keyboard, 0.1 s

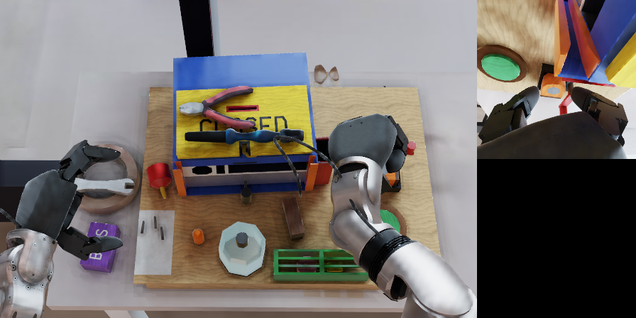R 185 815 399, 45 88 12, -24 -1 97, 43, tips -13 50 128, -14 101 126, -47 34 57. L -166 744 317, 89 41 20, -3 -38 92, 95, tips 36 23 118, 36 134 125, 51 33 44. Camera 892, -1 89 45, 100 1 0

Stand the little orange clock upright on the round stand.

R> d1 f4 z6
